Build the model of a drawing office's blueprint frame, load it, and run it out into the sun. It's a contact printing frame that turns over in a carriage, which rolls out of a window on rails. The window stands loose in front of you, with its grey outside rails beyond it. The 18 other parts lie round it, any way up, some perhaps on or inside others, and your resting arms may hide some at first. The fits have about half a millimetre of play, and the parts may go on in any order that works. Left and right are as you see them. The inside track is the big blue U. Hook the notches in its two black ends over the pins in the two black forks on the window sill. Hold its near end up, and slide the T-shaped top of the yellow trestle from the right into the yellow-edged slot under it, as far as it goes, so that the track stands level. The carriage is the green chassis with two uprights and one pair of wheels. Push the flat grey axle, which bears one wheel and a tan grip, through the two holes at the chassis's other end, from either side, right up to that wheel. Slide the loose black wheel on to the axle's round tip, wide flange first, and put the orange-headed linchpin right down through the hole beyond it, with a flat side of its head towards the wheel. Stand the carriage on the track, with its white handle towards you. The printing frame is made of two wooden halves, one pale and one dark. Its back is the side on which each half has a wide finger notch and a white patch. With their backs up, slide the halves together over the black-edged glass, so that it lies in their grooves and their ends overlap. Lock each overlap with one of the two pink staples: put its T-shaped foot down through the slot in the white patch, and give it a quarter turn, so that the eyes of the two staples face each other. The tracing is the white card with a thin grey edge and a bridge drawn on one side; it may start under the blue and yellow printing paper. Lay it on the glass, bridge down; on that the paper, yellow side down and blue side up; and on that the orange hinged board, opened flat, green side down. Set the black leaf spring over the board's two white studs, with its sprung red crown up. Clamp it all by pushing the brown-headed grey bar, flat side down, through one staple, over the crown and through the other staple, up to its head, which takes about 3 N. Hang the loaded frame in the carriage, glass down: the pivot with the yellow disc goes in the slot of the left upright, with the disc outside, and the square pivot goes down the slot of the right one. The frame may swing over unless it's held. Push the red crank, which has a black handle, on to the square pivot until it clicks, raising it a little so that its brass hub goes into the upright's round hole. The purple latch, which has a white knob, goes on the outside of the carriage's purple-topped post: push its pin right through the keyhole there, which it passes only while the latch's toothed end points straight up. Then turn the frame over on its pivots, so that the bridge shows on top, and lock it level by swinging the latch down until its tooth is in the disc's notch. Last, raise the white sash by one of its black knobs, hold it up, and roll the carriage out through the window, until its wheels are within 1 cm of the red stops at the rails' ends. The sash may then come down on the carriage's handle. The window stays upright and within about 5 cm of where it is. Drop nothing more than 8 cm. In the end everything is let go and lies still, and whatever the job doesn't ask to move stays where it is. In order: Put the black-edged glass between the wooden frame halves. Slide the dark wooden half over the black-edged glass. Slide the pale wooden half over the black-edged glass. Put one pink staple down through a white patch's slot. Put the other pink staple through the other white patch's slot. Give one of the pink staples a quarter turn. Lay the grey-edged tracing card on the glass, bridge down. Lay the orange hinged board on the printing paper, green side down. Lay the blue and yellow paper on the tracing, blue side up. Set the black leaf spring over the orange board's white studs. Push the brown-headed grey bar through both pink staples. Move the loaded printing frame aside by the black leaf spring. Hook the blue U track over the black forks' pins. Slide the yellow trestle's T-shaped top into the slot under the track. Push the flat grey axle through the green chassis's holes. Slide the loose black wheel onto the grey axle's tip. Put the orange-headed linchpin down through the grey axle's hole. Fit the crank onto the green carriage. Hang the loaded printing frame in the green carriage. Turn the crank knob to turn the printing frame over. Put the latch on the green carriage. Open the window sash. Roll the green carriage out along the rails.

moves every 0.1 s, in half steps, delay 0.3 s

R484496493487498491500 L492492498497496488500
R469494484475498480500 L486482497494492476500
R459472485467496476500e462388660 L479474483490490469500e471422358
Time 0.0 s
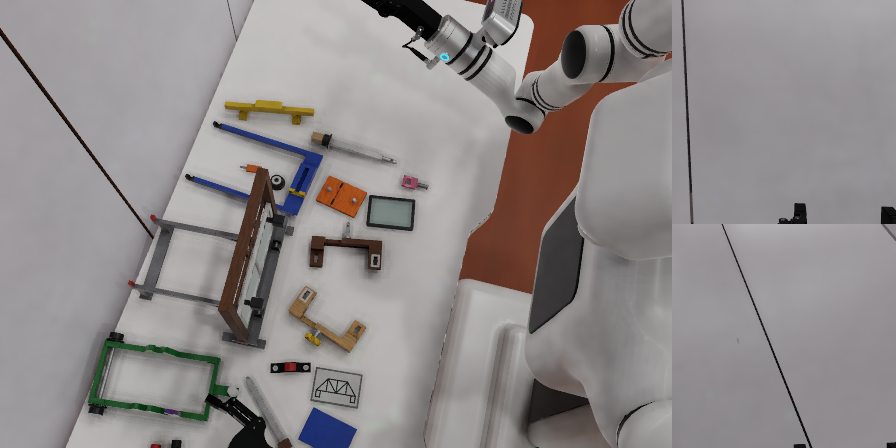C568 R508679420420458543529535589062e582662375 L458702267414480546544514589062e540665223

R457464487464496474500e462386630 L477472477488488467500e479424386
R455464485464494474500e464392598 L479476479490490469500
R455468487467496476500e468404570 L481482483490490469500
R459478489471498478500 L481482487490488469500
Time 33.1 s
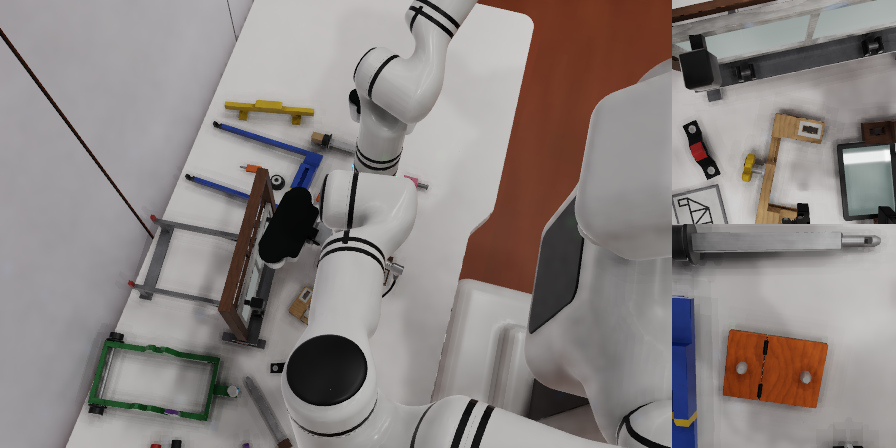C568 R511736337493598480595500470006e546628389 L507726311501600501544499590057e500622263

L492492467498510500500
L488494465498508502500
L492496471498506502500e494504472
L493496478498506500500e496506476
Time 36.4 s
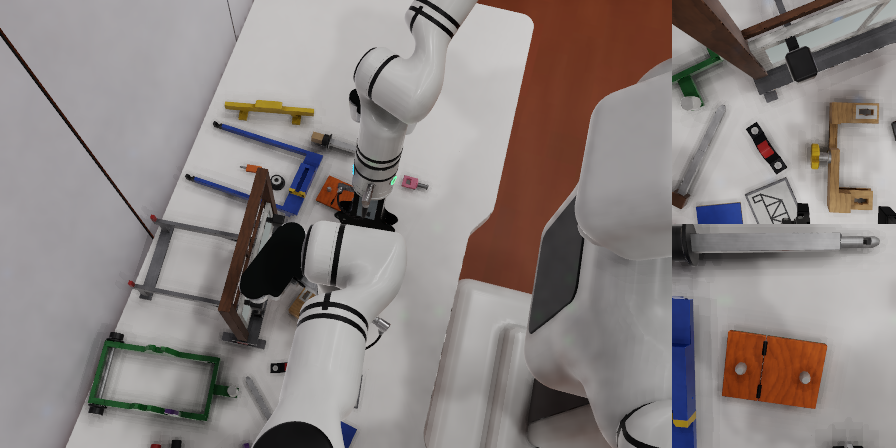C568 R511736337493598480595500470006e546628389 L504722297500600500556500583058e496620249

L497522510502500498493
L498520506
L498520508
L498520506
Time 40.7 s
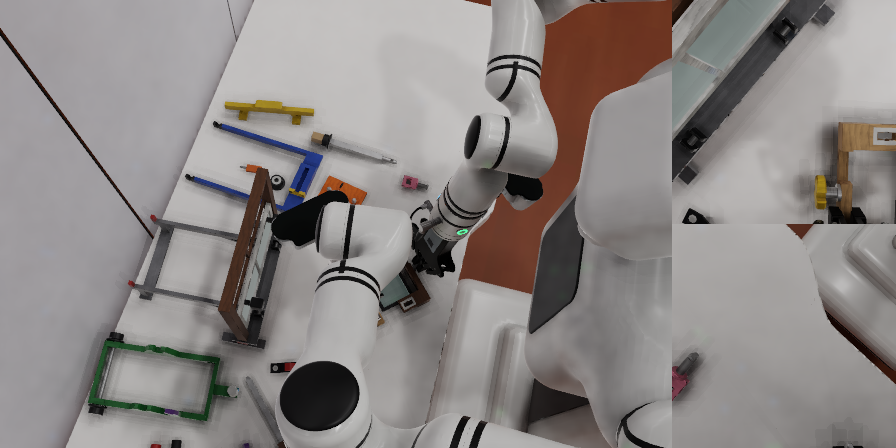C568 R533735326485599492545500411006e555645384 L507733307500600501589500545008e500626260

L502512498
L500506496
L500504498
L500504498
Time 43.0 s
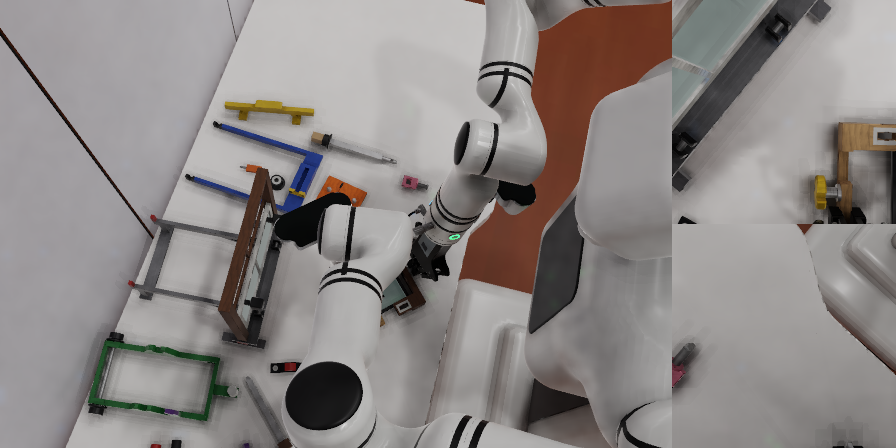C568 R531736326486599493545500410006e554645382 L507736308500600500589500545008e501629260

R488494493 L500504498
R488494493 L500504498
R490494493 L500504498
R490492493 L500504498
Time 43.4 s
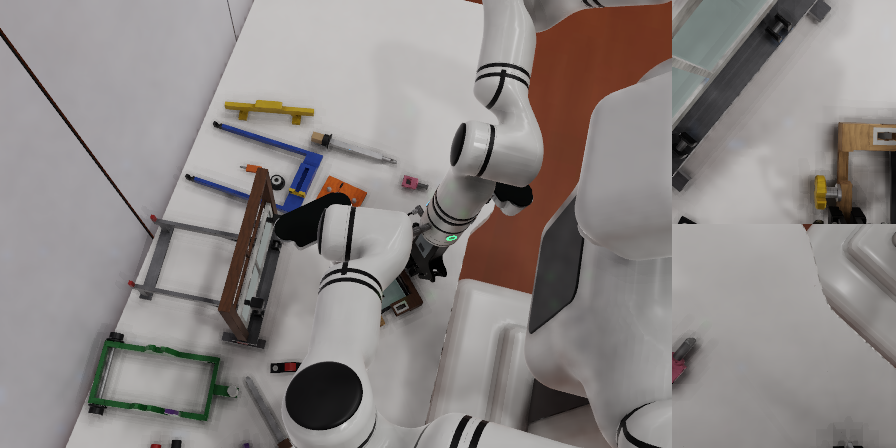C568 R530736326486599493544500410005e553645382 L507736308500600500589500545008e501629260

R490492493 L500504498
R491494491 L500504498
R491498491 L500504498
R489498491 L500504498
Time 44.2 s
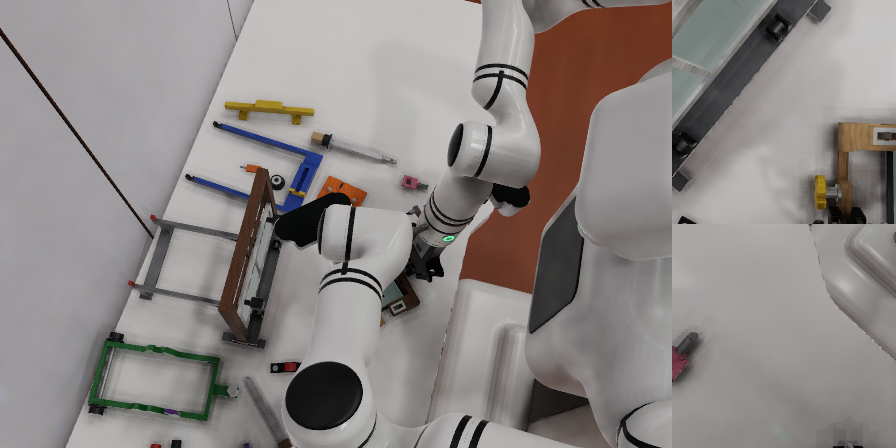C568 R529736326486599493544501410005e553645382 L507736308500600500589500545008e501629260

R491496491 L500504498
R493496492 L500504498
R493496492 L500504498
R493496492 L500504498
R492496494 L500504498
R492496494 L500504498
R493496492 L500504498
R493496492 L500504498
R492496494 L500504498
R492496494 L500504498
R494496496 L500504498
R496496500498502502495 L500504498
R496498498 L500504498
R496500496 L500504498
R496500494 L500504498
R496500494 L500504498
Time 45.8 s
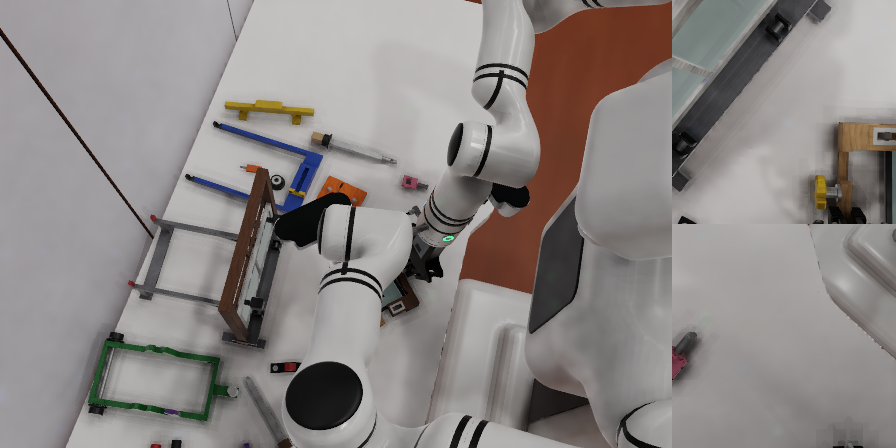C568 R529736325485599493544500410005e553645382 L507736308500600500589500545008e501629260

R497498492 L500504498
R497496492 L500504498
R497494492 L500504498
R496494494 L500504498
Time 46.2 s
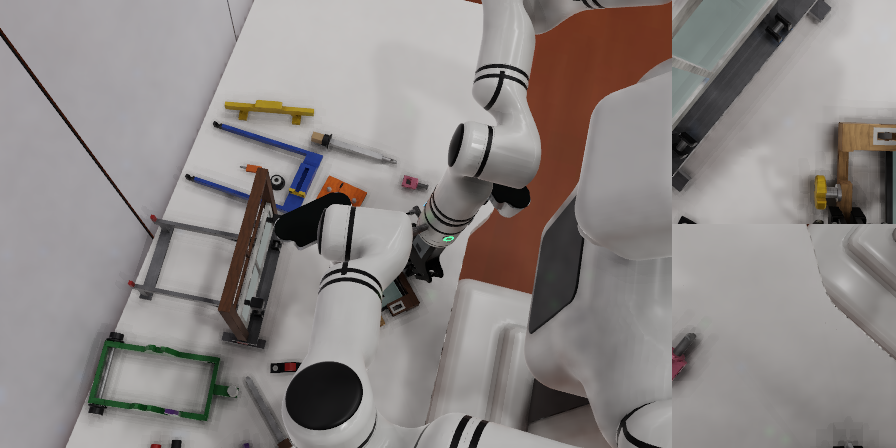C568 R529736325485599493543501410005e553645382 L507736308500600500589500545008e501629260

R494494496 L500504498
R492494498 L500504498
R492496498 L500504498
R492498498 L500504498
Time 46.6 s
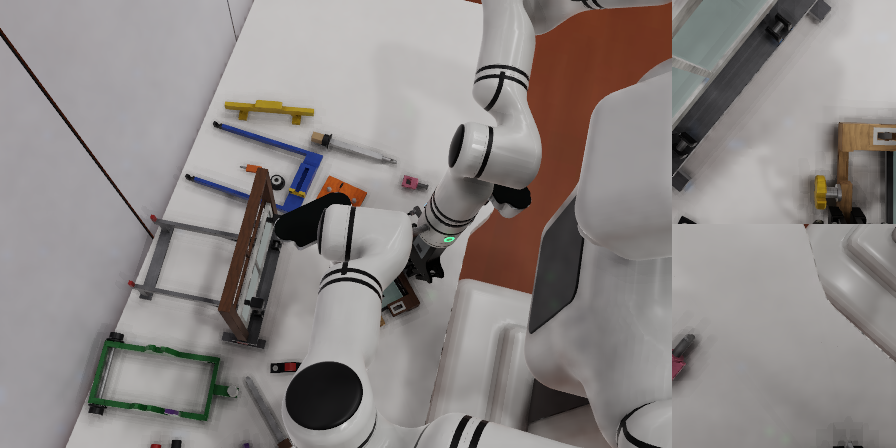C568 R529736325486599493543500410005e553645381 L507736308500600500589500545008e501629260

R492498496 L500504498
R490496493 L500504498
R490496493 L500504498
R490496493 L500504498
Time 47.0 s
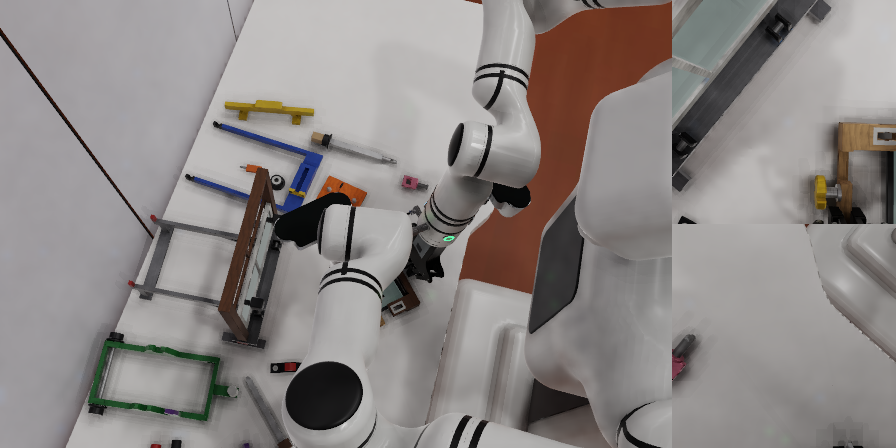C568 R529736325486599493543500410006e553645382 L507736308500600500589500545008e501629260

R490496493 L500504498
R490496493 L500504498
R492496494 L500504498
R492496496 L500504498
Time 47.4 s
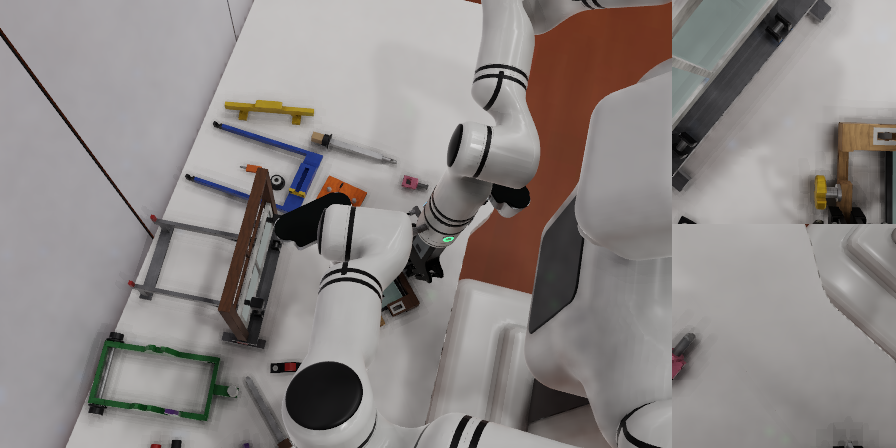C568 R529736325486599493543500410005e553645381 L507736308500600500589500545008e501629260

R492496496 L500504498
R492496496 L500504498
R492496496 L500504498
R492496496 L500504498
R494496496 L500504498
R496498496 L500504498
R496498496 L500504498
R496498496 L500504498
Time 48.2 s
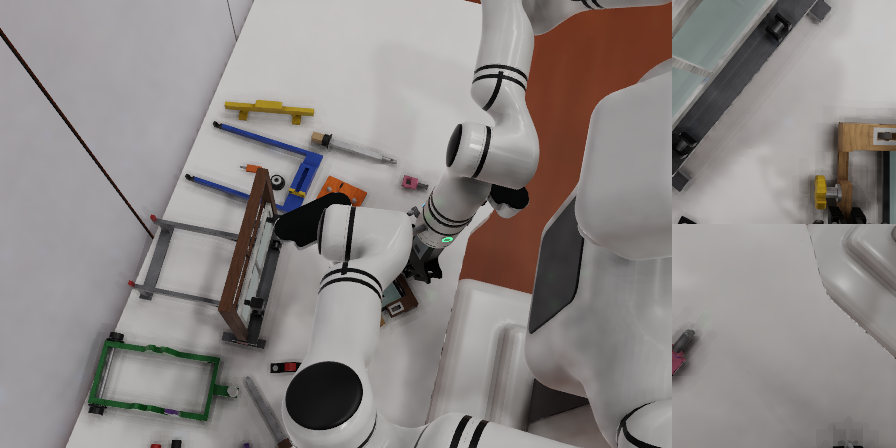C568 R528735325485599493544500410006e553645381 L507736308500600500589500545008e501629260

R496498496 L500504498
R496498496 L500504496
R496498498 L500504498
R498498498 L500504498
L500504498
L500504498
L500504498
L500504498
L500504498
L500504498
L500504498
R494500496 L500504498
R489500491 L500504498
R487500489500498500495 L500504498
R491502491 L500504498
R491502491 L500504498
R494502494 L500504498
R498500496 L500504498
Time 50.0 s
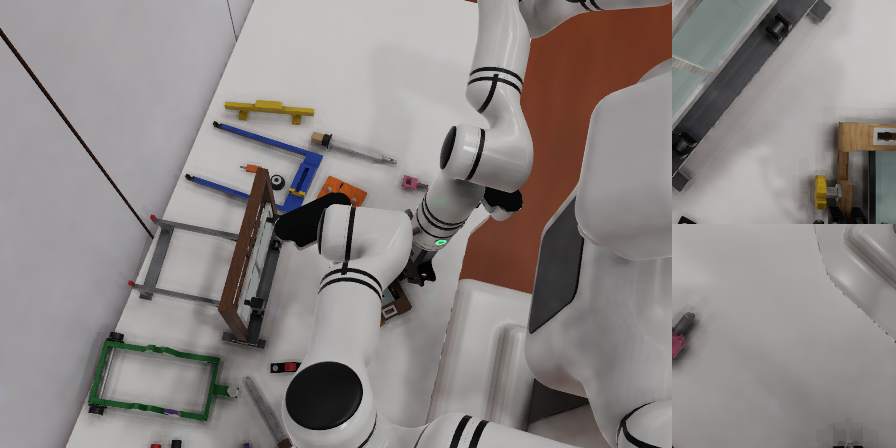C568 R525735323484599493544500410005e552645380 L507736308500600500589500545008e501629260

L500504498
L500504498
L500504498
L500504498
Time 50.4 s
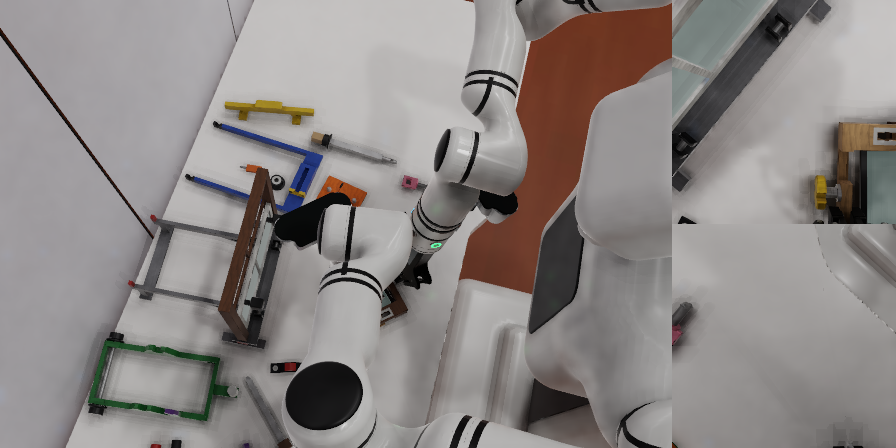C568 R524735323485599493544500410005e551645379 L507736308500600500589500545008e501629260

L500504498
L500504498
L500504498
L500504498
L500504498
L500504498
L500504498
L500504498
R496502498 L500504498
R490502495 L500504496
R492502498 L500504496
L500504498
R502500502 L500504498
L500504498
R500500502 L500504498
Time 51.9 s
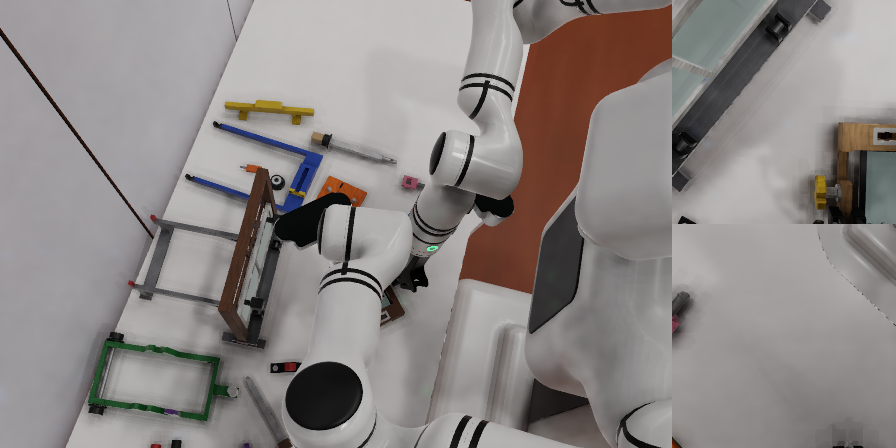C568 R523735322485599492544500410006e550645378 L507736308500600500589500545008e501629260

L500504498
R500498502 L500504496
L500504496
R498500500 L500504498
R496500500 L500504498
R494502500 L500504496
R494502500 L500504498
L500504498
L500504496
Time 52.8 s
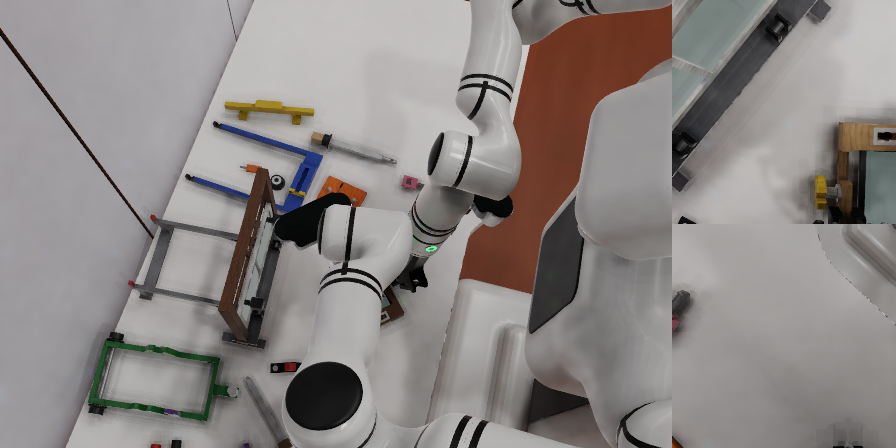C568 R522735321485599492544500410005e550645378 L507736308500600500589500545008e501629260

L500504496
L500504498
L500504498
L500504496
L500504496
L500504498
L500504498
L500504496
L500504496
L500504498
L500504498
R496500500 L500504496
R490500495 L500504496
R486500493 L500504498
R486500493 L500504498
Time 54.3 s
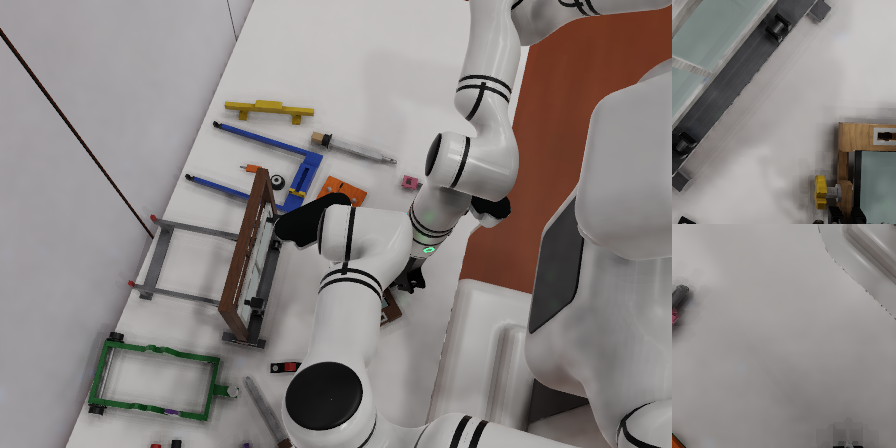C568 R522735321485599492544500410005e550645377 L507736308500600500589500545008e501629260

R492500494 L500504496
R494498496 L500504496
R494498496 L500504498
R494498496 L500504498
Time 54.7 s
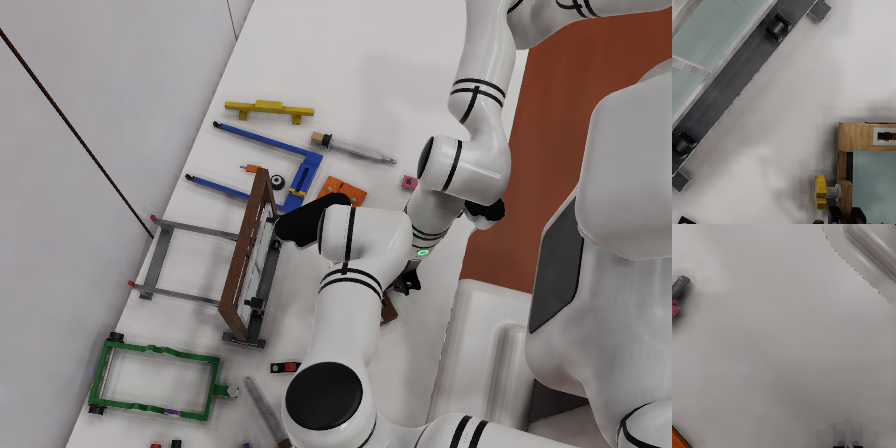C568 R521736321486599493544500410005e549645376 L507736308500600500589500545008e501629260

R494498496 L500504496
R494498496 L500504496
R494498496 L500504498
R494498496 L500504498
R494498496 L500504496
R494498496 L500504496
R494498496 L500504498
R494498496 L500504498
R494498496 L500504496
R498500498500500500514 L500502498500500500514
R500500500500500500509 L500500500500500500510
R504474500500496500506 L500476496500500500507
R516452505504490498500 L500450492
R509464511508482499500 L492460465500488500500
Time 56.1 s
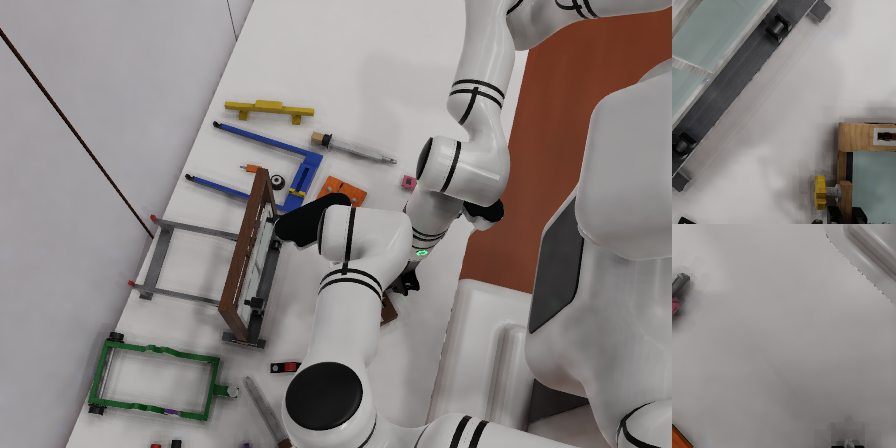C568 R519735320484598493544500410014e548644376 L507736308500600501589500545018e500628260

R507484510508476500500 L486480437500480500500
R505492508508476500500 L483492425498480502500
R506494506508476500500 L482492429498480502500
R506494506508476500500 L485494427500478500500
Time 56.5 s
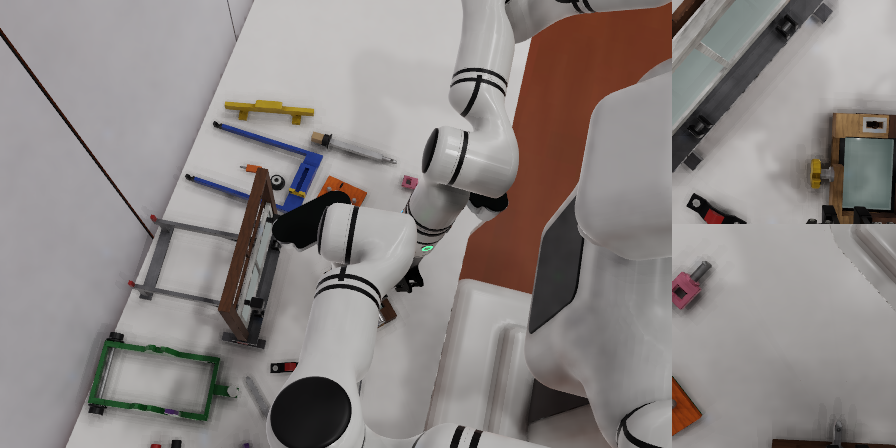C568 R520728320484598493554503416014e546641376 L507729302501600501586499551018e498624254

R508494506508476500500 L485496421500478500500e497500420
R508496506506486498500 L489496445498486500500e501504444
R508496506506486498500 L491496447498484500500
R505494508506480500500 L492494437500480500500
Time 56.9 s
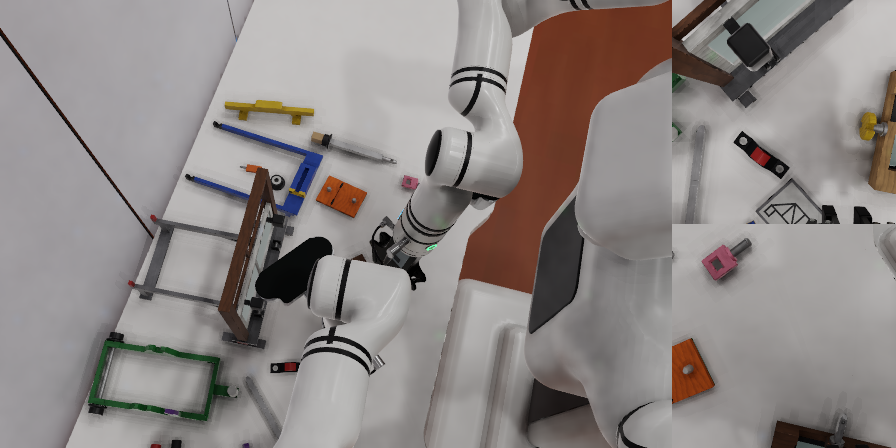C568 R519727320482598494568508427014e544639376 L505728288500600501578499563018e496622241

R505494508508476500500 L485494419498478502500
R507498508506484500500 L489496445500484502500
R508496506504484500500 L491496447500484500500
R506494506506478500500 L492496437500482500500
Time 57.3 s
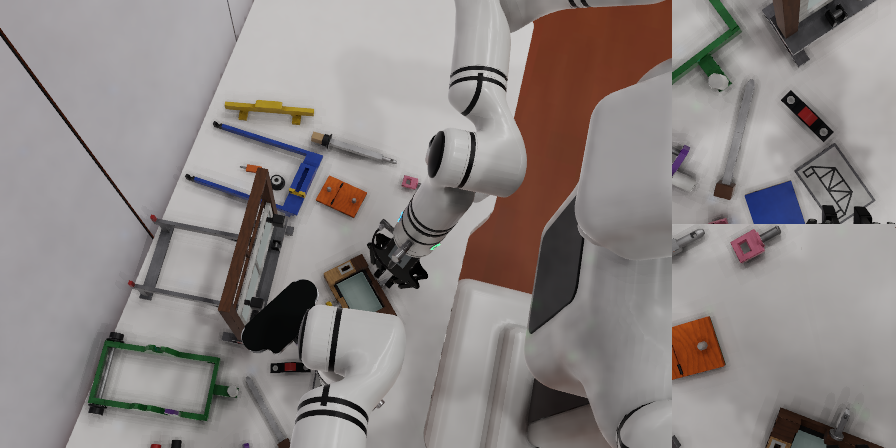C568 R519725319481598495577511437014e542637375 L503727276500600501569500572018e497621229

R504494506508478502500 L487494421498476500500
R506498506506486500500 L491496447500484500500
R505496508504484500500 L493494447500484500500
R505494508506478502500 L494492439500482500500
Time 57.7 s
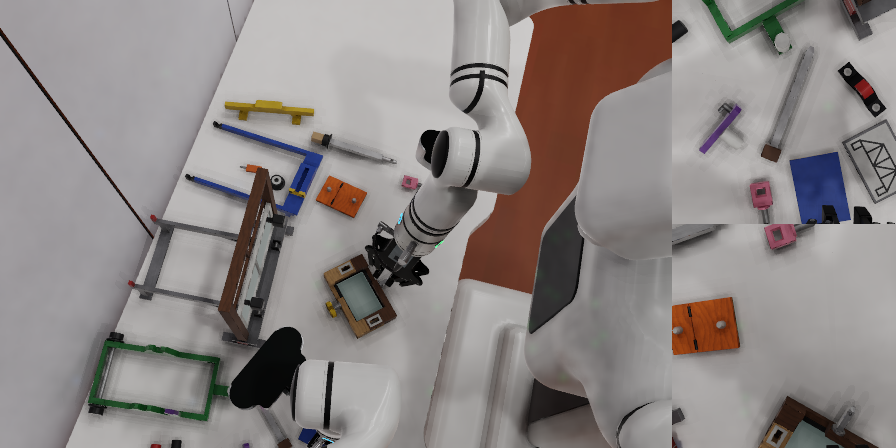C568 R518724319480598495584515449014e541635375 L501726264500600501559499580018e499618218

R505494508506476502500 L489494419498476500500
R504496506504486500500 L493496447500484500500
R501496508506480502500 L499498478500494500500
R504492506508468504500
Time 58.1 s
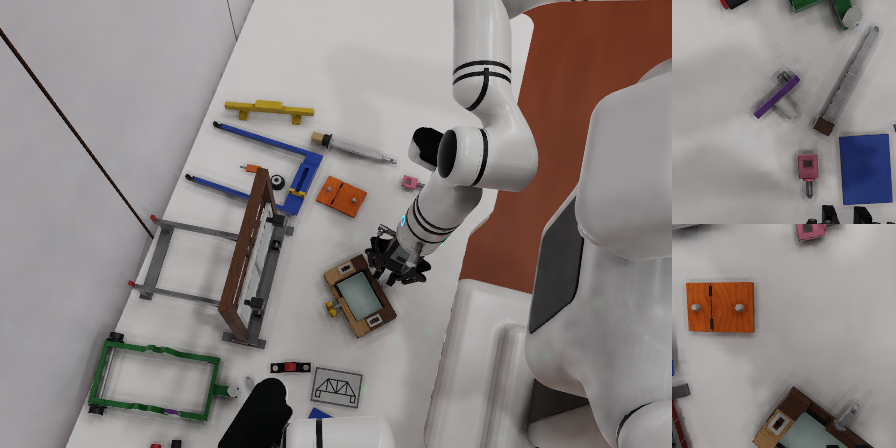C568 R518723318478597494591518462014e540633376 L499725252500600501549499587018e503615209

R501488508507464508500
R500488508505464508500
R500490508506464506500
R500490508505464508500
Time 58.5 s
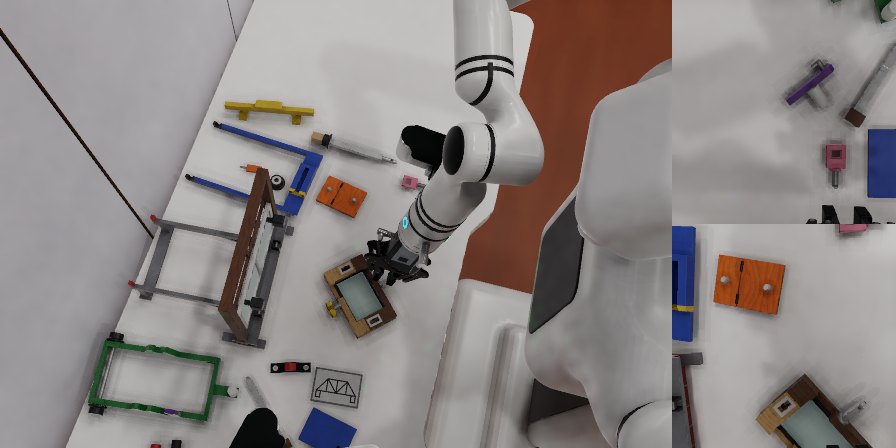C568 R517721318475596492595523481014e539630377 L499725250500600501546500589018e505613205

R500490508505464508500
R500490508503464508500
R498488508503464508500
R499490510503464508500
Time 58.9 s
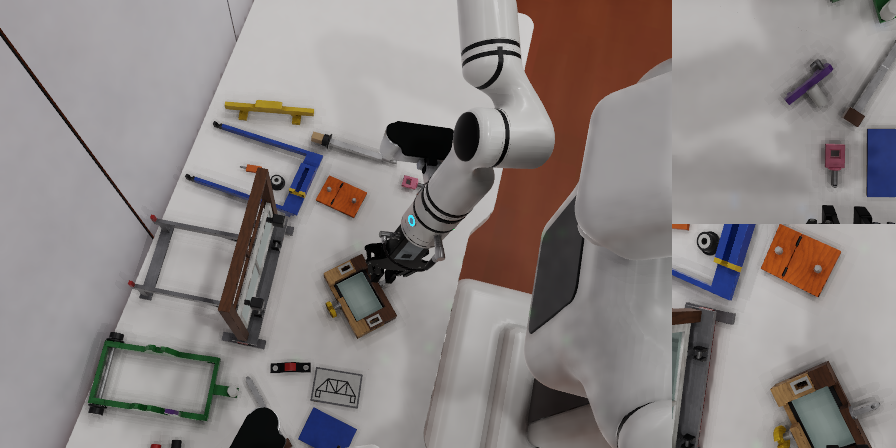C568 R517719317471595486595530508014e538625380 L499725250500600501547499589018e505613205

R499490510501466508500
R499490510501466508500
R499490510500466508500
R500490508500466508500
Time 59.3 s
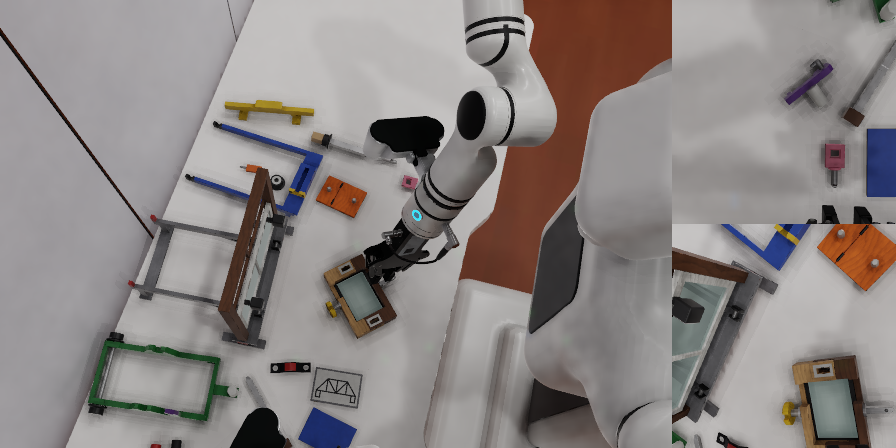C568 R516716316469593478587537534014e539620385 L499725250500600501547499589018e505613205

R497490510500466508500
R498490508500464506500
R495490512498466506500
R495490510496468508500
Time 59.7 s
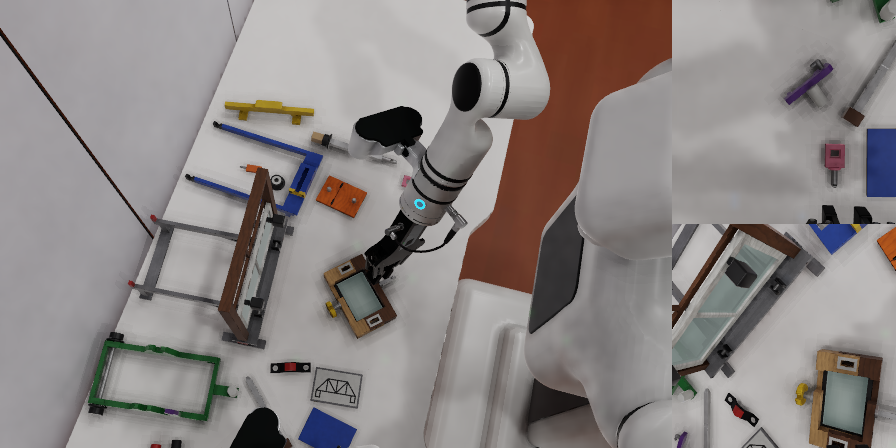C568 R515713316470590467571544555014e541614390 L499725250500600501547499589018e505613205

R495490510496468506500
R498490508496466506500e487436483
R492486505496466506500
R492486503496464506500
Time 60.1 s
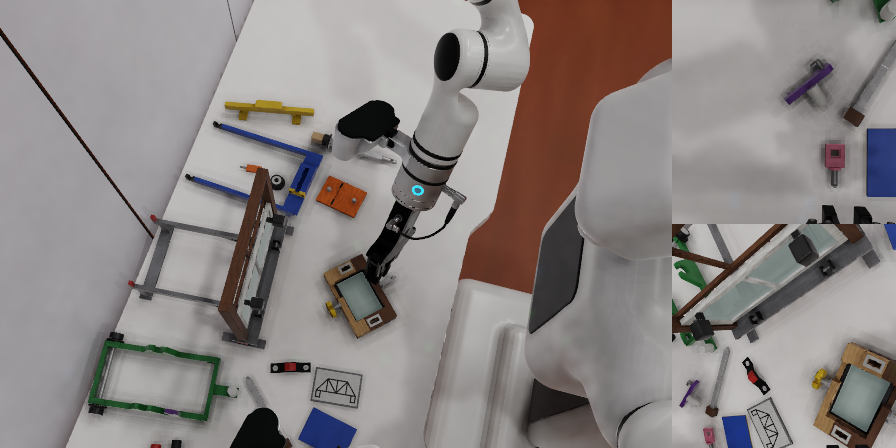C568 R515711316476587457551549571014e541604390 L499725250500600501547499589018e505613205

R488482499494466508500
R490484497494466508500
R496488498494464506500
R496488498492462503500
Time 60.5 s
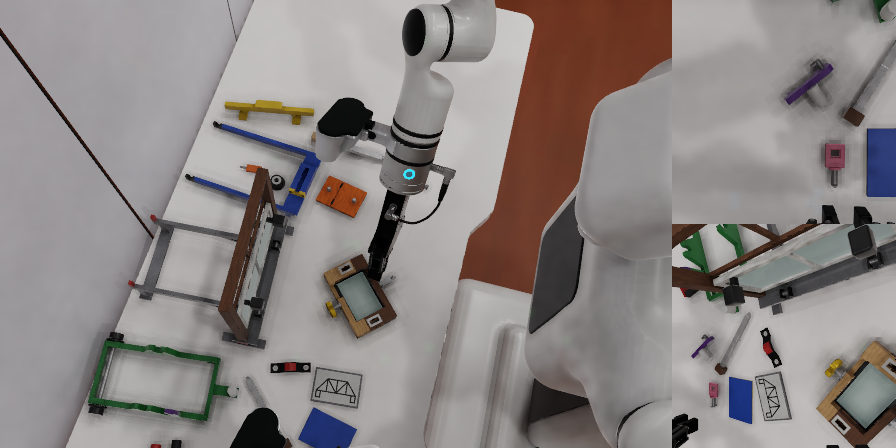C568 R514708316484584448529555579014e537593383 L499725250500600501547499589018e505613205

R496488498492462503500
R496490498492462503500
R498496498496480502500
hold
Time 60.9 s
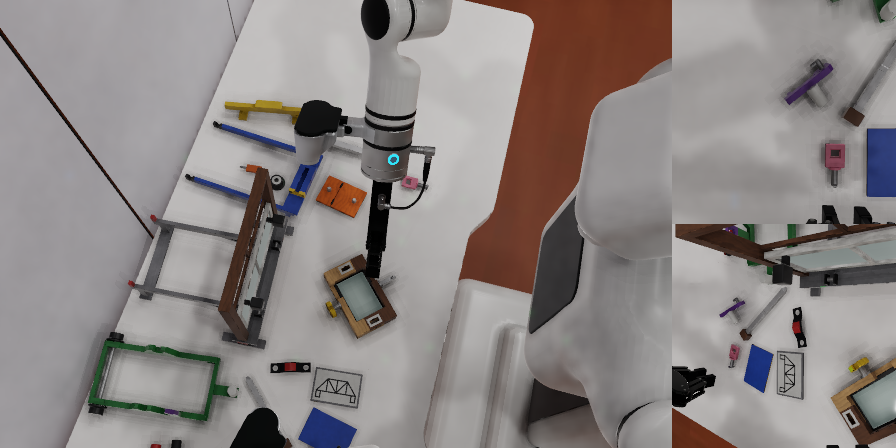C568 R513705315497580440505560580014e534590376 L499725250500600501547499589018e505613205

hold
R496502504
R496502504
R498502502
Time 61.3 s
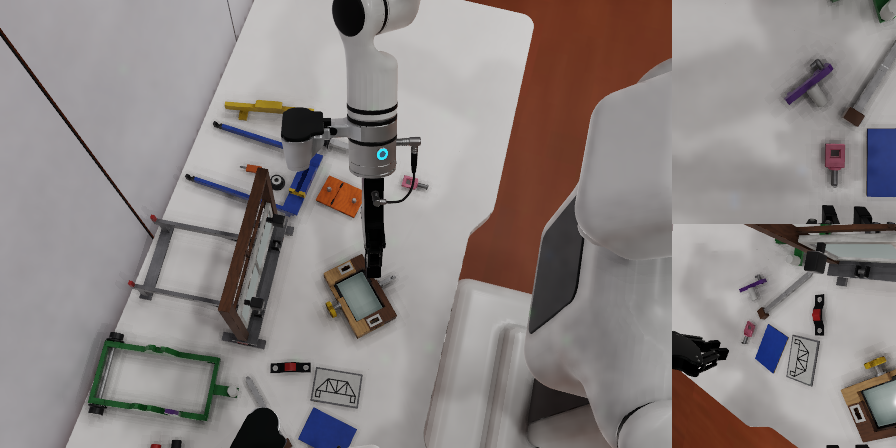C568 R513705315503578438497562578014e532591373 L499725250500600501547499589018e505613205

R498502502
R496502502
R494500502
R494500502
R494500502
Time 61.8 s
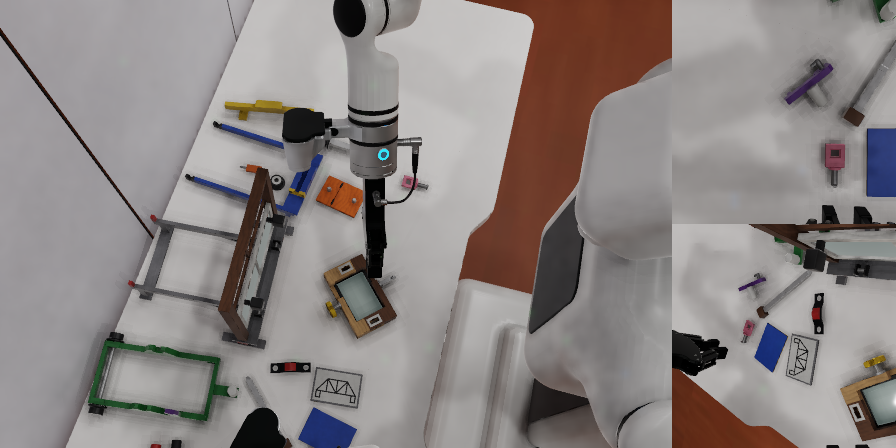C568 R513705315503578438497562578014e532591373 L499725250500600501547499589018e505613205

R494500504
R494502504
R496502504
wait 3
L490518505500500500495
L483534509500498500495
L485538511
L494524508
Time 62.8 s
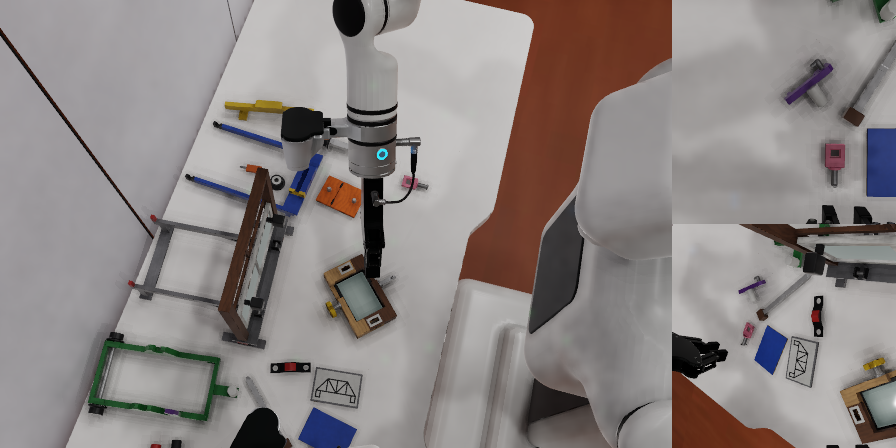C568 R513705315502579438497562579014e532591373 L498726250500600501546500589016e505614205

L496520506
L496522502
L498522502
L500516502
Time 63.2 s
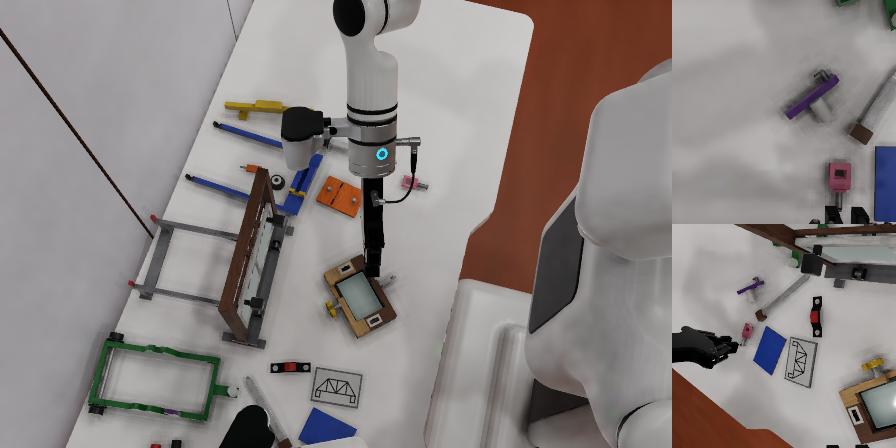C568 R513705315502579438497562579014e532591373 L496731251500600501545499589013e504618207

L500514502
L498516500
L500518500
L500516500
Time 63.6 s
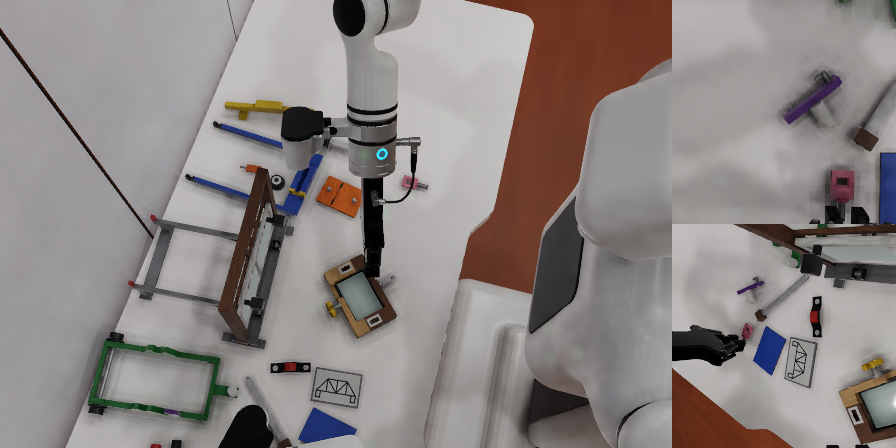C568 R513705315502579438497562579014e532591373 L495735252500600501545499589013e504621208

L502512500
L500506500
hold
hold
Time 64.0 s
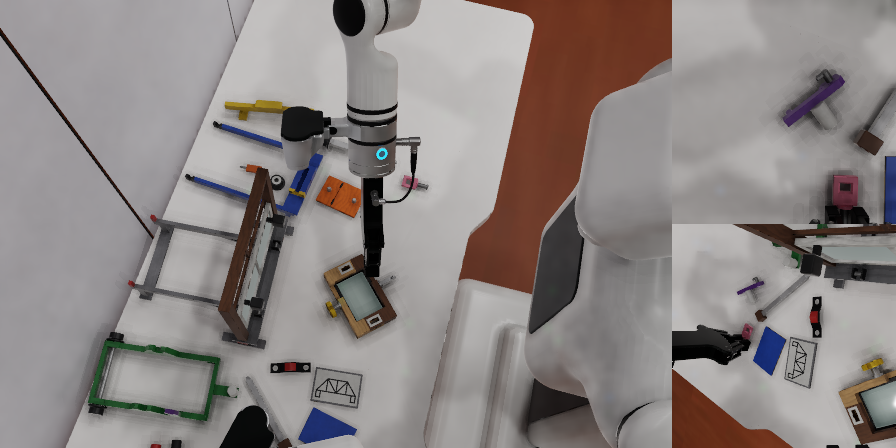C568 R513705315502579438497562579014e532591373 L495737252500600501546499589013e504623209

hold
L500502500498500500487
L500502500498502500487
L498500500500502500495
L498500498500500500495
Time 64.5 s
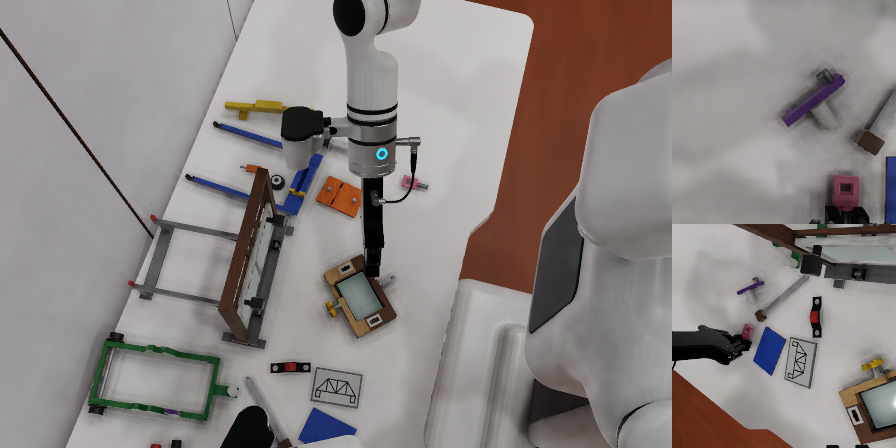C568 R513705315502579438497562579014e532591373 L496738252500600500545500589005e504623209

L500500498500498500495
hold
hold
hold
